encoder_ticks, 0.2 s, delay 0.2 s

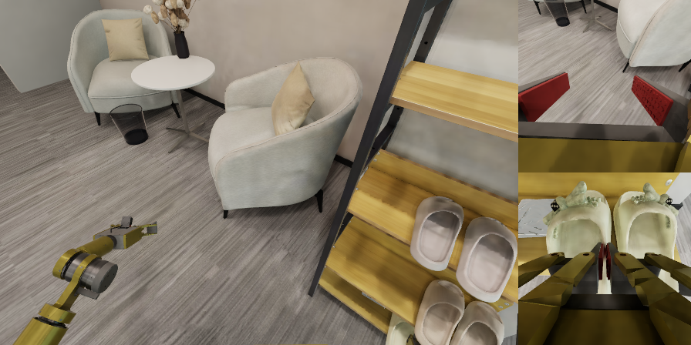R joints -93 83 -137 4 -98 -39 5, 285 -615 166, 51 -42 -75, -63 -78 1, 4. L joints -80 -89 108 -109 18 53 -22, 565 410 537, 74 -1 -67, 0 -100 1, 83. Torso joints 31. Base. Camera 61 -1 1292, 71 -1 -70, -1 -100 0
990,2989,491,2093,937,1608,2107,4,1142,1032,3277,812,2256,2653,1797,83,31,0,0,2048

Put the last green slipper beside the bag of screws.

1007,2982,468,2077,937,1623,2131,0,1139,1034,3280,797,2253,2671,1797,83,21,0,0,2048
